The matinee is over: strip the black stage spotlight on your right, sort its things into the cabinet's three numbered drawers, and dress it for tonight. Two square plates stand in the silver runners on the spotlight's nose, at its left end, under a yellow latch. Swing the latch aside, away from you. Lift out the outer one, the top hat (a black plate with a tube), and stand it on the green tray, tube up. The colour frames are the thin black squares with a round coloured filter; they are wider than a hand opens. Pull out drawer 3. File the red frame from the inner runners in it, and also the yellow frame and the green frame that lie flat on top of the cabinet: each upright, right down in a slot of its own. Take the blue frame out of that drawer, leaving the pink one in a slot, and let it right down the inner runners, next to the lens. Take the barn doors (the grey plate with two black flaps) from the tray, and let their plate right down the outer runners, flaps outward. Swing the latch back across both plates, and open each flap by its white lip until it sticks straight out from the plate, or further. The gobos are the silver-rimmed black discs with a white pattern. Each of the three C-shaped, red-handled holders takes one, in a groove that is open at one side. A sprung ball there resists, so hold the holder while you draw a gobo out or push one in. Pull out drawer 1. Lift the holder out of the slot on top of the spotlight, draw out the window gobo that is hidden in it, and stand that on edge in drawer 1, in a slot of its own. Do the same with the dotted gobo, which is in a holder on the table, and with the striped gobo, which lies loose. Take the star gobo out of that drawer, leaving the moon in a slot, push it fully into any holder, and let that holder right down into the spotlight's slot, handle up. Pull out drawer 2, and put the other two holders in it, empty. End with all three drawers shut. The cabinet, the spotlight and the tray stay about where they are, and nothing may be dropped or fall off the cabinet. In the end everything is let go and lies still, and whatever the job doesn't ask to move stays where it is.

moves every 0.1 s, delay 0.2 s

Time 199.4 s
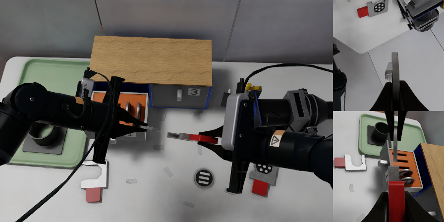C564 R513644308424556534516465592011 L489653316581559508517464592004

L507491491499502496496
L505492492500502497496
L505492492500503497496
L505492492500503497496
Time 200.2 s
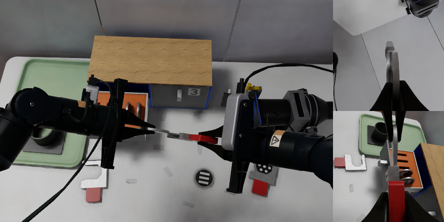C564 R513644308424556534516465592011 L492651314584554507514466593004

L500498499
L500498501
hold
hold
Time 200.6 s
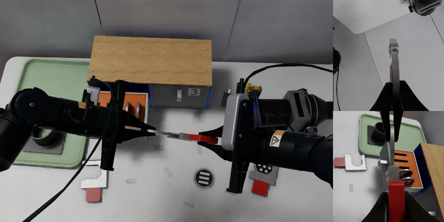C564 R513644308424556534516465592011 L492650313584554505515467593004

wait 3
L503501500499499500496
L506502500
L508502499
L509503501499498499496
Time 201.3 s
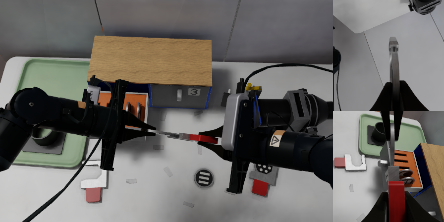C564 R513644308424556534516465592011 L493650313584554505516467593004

L509504502
L506505503
L507507503
L508508503
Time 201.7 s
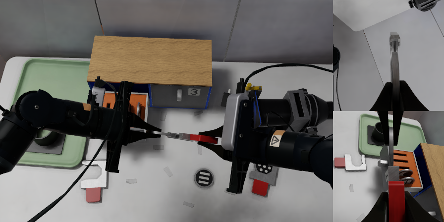C564 R513644308424556534516465592011 L495649312585553506515465593004

L509509503
L509510503
L509510503
L510510502
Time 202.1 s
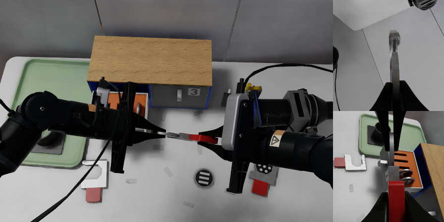C564 R513644308424556534516465592011 L497650312585553506515465593004

L510510502
L511510501
L511509501
L511508500
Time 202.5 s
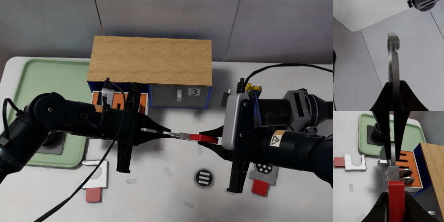C564 R513644308424556534516465592011 L500651313585553506514466593004

L511507500
L511507500
L511506499
L511505500
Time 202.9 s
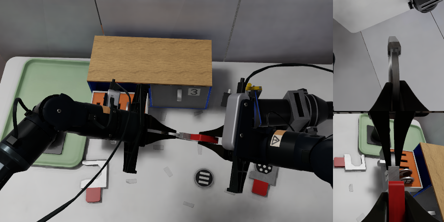C564 R514644308424556534516465592011 L503653313584553506515466593004

L511505500
L512505499
L513505499
L513505499
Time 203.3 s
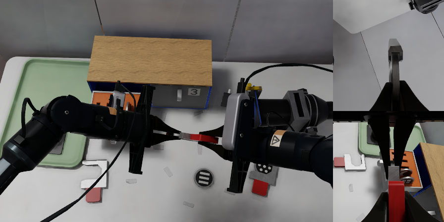C564 R514644308424556534516465592011 L505655313584554506514467593004

L512504500499500499496
L512504500
L512503500
L513504500
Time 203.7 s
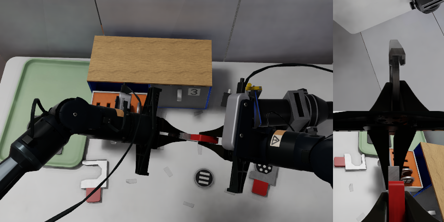C564 R514644308424556534516465592011 L508656313584554506515467593004

L512503500
L512503500
L510503500
R499499499 L509502499
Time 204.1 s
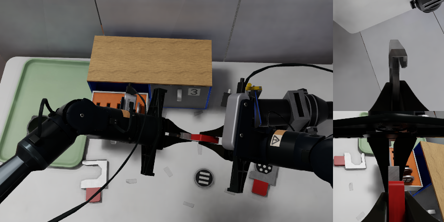C564 R514644308425556535516465592011 L510657313584554506514466593004

R498499498 L508502498
R497499498 L507502497
R497498498 L507502497
R497498498 L507502497
R497498498 L507502497
R497499498 L507502497
R497498498 L507502497499500499514
R497498498 L507502497499500499514
R497498498 L507502497499500499510
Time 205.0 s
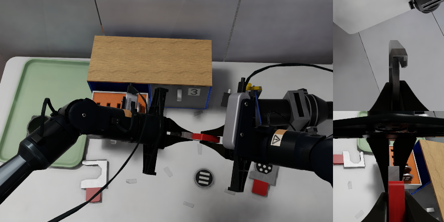C564 R514644308425557535516464592011 L511657314584554507514466593007

R499500499 L503502501
L499503504
L498503503
L488497502
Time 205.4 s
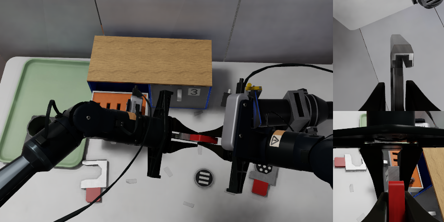C564 R513644308424556534516465592011 L513657312585552506514467593017

L479492501
L468486499500500502500
L462482496
L467485495
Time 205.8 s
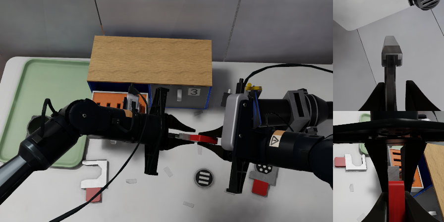C564 R513644308424556534516465592011 L509655314585552507513467594017

L474487496502501501500
R515506511495508498490 L484491497
R529511523491517496490 L491495497
R547518536487527495490 L495497498
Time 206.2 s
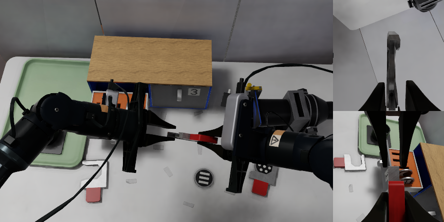C564 R514644308425556535517465592011 L501651313585553506513468594017

R557522543484532493490 L496497498
R563523547484535494490 L496497498
R564522547484535494490 L496498498
R565521546485535496490 L497498498
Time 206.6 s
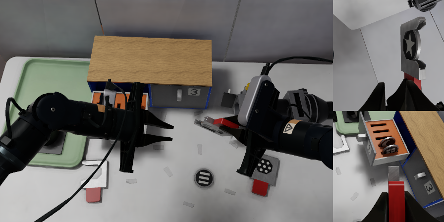C564 R530651321442567547545479587011 L500651313585553506513468594017

R565521546485535497490 L498498499
R566522545486535498490
R567521543487534498490
R567521542489534499490
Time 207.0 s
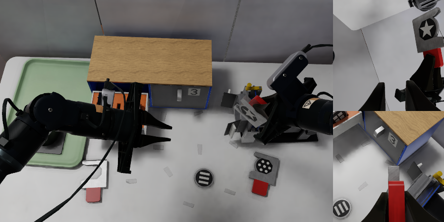C564 R551660336464577552576491565011 L499650312585553506514467593017

R568521543490534499490
R568521543492534500490
R569520544494534500490
R559517536496529500490
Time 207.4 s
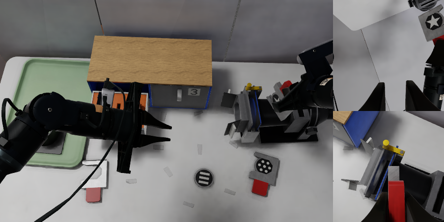C564 R572669350484585550594499533011 L499650312585553506514467593017

R548515529498523499490
R530514517500514499490
R517514509501507498490
R509510504502503498490
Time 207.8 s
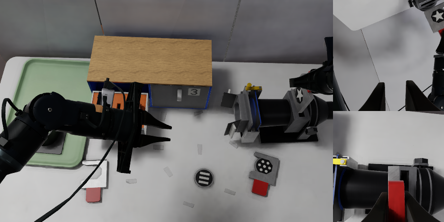C564 R587677359496588548600501506011 L499650312585553506514467593017

R506510501
R506506501
R505502501
R505499500
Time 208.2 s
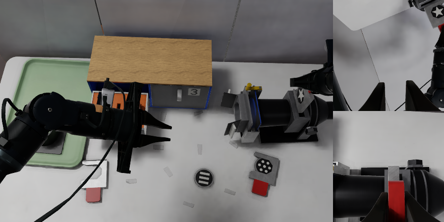C564 R588680360497587549600501504011 L499650312585553506514467593017

R505499500
R505499500
R505499500
R505499500
R504499500
R502499500
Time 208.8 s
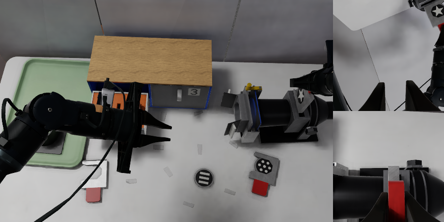C564 R589680361498587549600500504011 L499650312585553506514467593017

hold
hold
hold
hold
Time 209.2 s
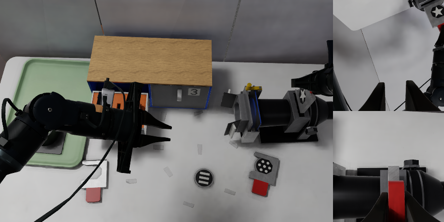C564 R589680361499587549600499503011 L499650312585553506514467593017

R501502499
R502504499
R503507498
R502508498
R501508499
R500508500
R499508500
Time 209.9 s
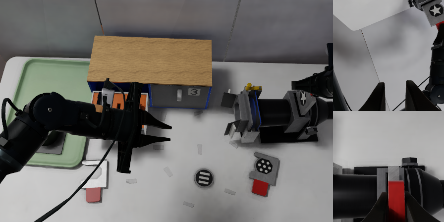C564 R591683360500587549600499503011 L499650312585553506514467593017

R499509500
R499510500
R500511499
R500511500
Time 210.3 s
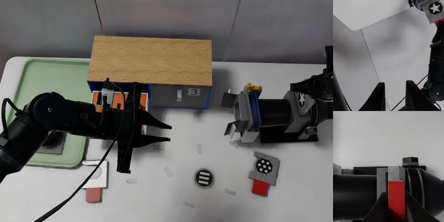C564 R590685360500587550600499503011 L499650312585553506514467593017

R500511500
R500511500
R500512500
R500512501
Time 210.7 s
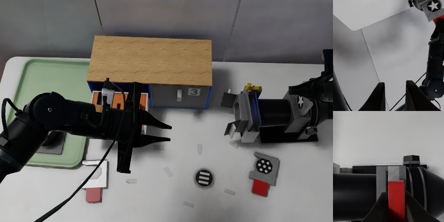C564 R590688360500587550600499503011 L499650312585553506514467593017

R500512501
R500512500
R500512500
R500512500
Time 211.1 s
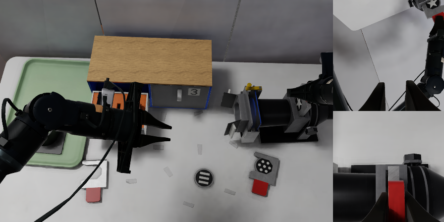C564 R590691360500587550600499503011 L499650312585553506514467593017

R500512500
R500512500
R500512500
R500512500
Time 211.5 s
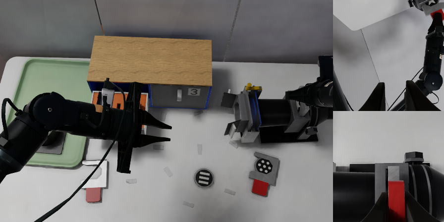C564 R590694360500587550600498503011 L499650312585553506514467593017

R500509500
R500509500
R500510500
R500511500
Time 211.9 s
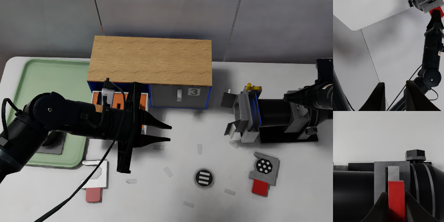C564 R590696360500587550600498503011 L499650312585553506514467593017

R500512500
R500512500
R500512500
R500512500
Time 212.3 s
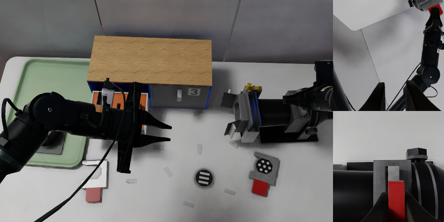C564 R590699360500587550600498503011 L499650312585553506514467593017

R500512500
R499512500
R500512500
R500509500
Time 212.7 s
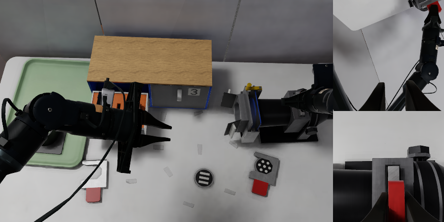C564 R590702360500587550600498503011 L499650312585553506514467593017

R499506500
R499503500
R499503499
R499503499
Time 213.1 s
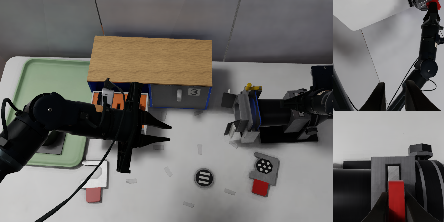C564 R590704360500587550600498503011 L499650312585553506514467593017

R499503499
R500502500
R500502499
R500502499
hold
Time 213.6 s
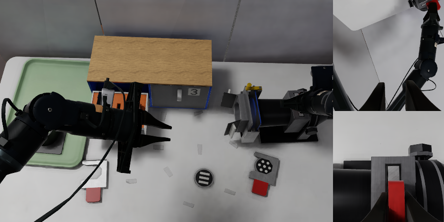C564 R590704360499587550600499504011 L499650312585553506514467593017

hold
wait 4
R499501500499499500514
R499501500499499500514
R500501500499499500511
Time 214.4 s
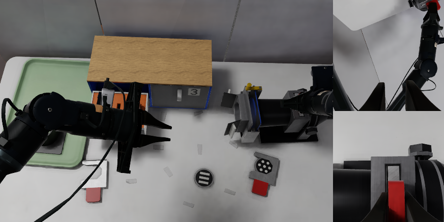C564 R590704360499587550600499504012 L499650312585553506514467593017

hold
hold
hold
R500485498
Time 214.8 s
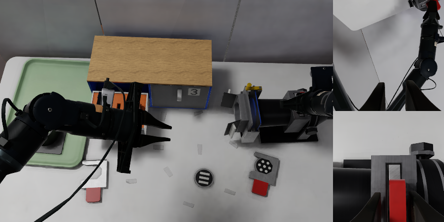C564 R590705360499587549600499504023 L499650312585553506514467593017

R500472497
R501459496
R502452496502501500500
R502461496
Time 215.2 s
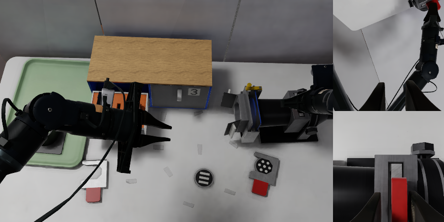C564 R590699359497588548600500505023 L499650312585553506514467593017

R501473496
R491492489497496497506
R481504481495492495506
R465516468491484492513
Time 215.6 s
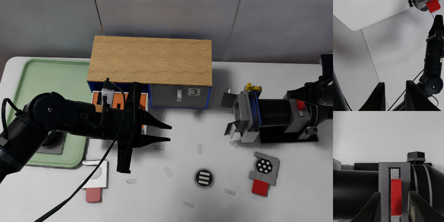C564 R590690358497587549600500505025 L499650312585553506514467593017

R452526457487478490510
R446531450485474489515
R445531448486473489511
R445532450487472490515
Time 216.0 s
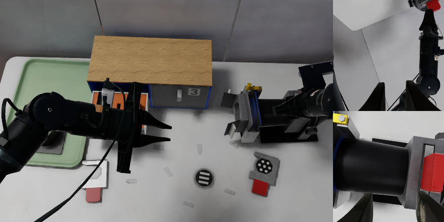C564 R576697347496593537596494526042 L499650312585553506514467593017

R445533452488471490510
R445537456489470492515
R445541459490470493511
R444546465490470495515
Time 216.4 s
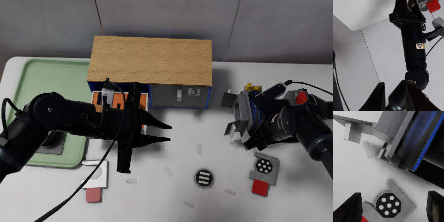C564 R556707332495597522582491557061 L499650312585553506514467593017

R444549469491470496510
R445549471493470497505
R445549471494471498500
R457539476496478499500
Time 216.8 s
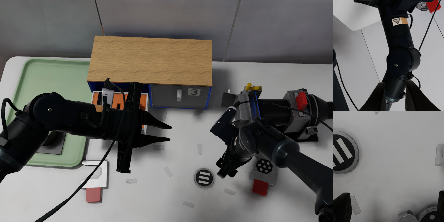C564 R538723321494599509557496582075 L499650312585553506514467593017

R469529481497484499500
R483515490499491500500
R492507495500496500500
R496502498
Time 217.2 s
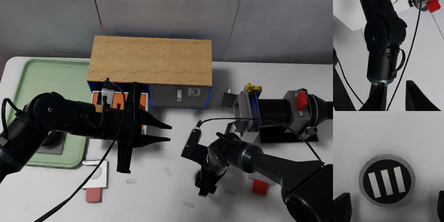C564 R526733315495600503539499592075 L499650312585553506514467593017

R497501499
R498501499
hold
hold
hold
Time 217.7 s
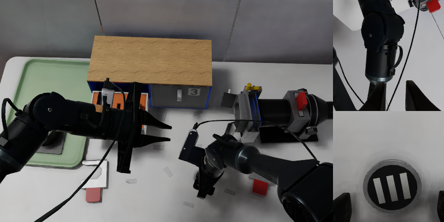C564 R525734315494600503538499593075 L499650312585553506514467593017

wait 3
R501503499
R501506499
R501509499
R501510499
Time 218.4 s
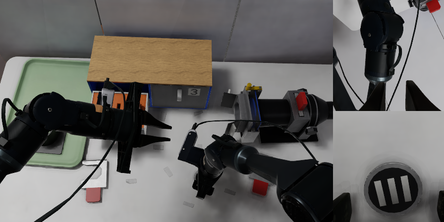C564 R525734315494600504538499593075 L499650312585553506514467593017

R501510499
R501509499
R501509499
R501509499
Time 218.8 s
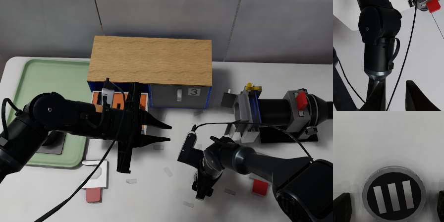C564 R525737315494600504538499593075 L499650312585553506514467593017

R501510499
R501510498
R500500500
hold
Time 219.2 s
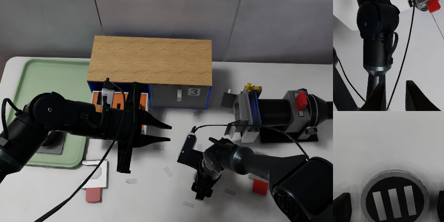C564 R525739315494600504538499592075 L499650312585553506514467593017

hold
hold
R500501500500500500460
R500501500500500500460
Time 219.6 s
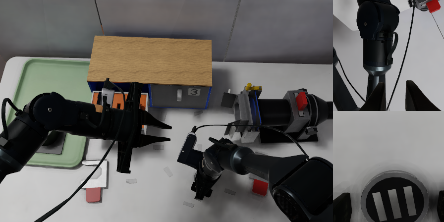C564 R525739315494600504539499592075 L499650312585553506514467593017

R501501499500500500460
R501501499500500500460
R501501499500500500460
R501501499500500500460
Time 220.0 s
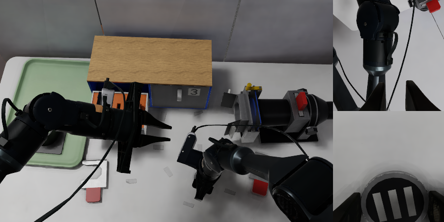C564 R525739315494600504539499592057 L499650312585553506514467593017

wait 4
R501490500 L499499498509506502500
R500479499 L499498496519512504500
R501472499 L498496494530519506500
R500467500 L498495493537523507500
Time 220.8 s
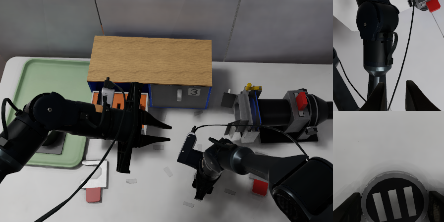C564 R525738315494600504539499592057 L499650312584554506518461590017

R495462501504500502490 L498495491540526508505
R491458502507499504490 L499495490541527508505
R487442499513499508490 L499495489542528508505
R485429497517500511490 L499495490542528508500
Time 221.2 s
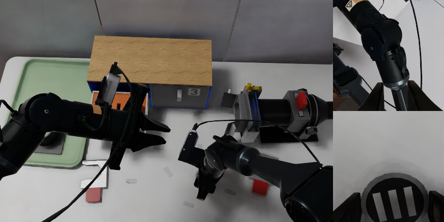C564 R524729313493600505537498593057 L498648311582556508542431559021

R484419494520500514490 L499494490542529509500
R485417492521500515490 L499494490541528509500
R487417491521499516490 L499494490541529509500
R488417491522499518490 L498495490541529508500
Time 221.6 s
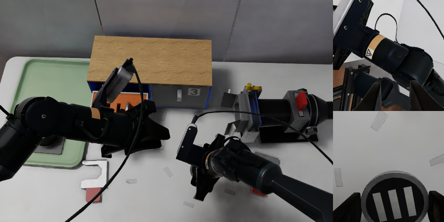C564 R518705312479594525537484592057 L498646308580559509559419509023

R489416491522498519490 L499495491538527508506
R488413491522498521490 L500496492536525507506
R488412492522498522490 L505500494526518505500
R488411493522497523490 L509505497517512503500
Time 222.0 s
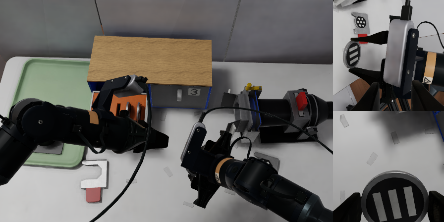C564 R514681308461580545538470587057 L497644306579561510559431458029

R491427495517498520490 L512506500508506501500
R493441497513498517490 L512509502504503501500
R496462499508499511490 L509509502
R498475500505500507490 L506509502
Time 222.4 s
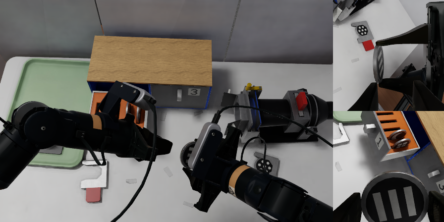C564 R510660306446562556541461582057 L499644304579561511555439443029

R500481500503501505490 L504508502
R500483501503501505490 L503507502
R501483501503501505490 L503507502
R501484501502501505490 L503507502
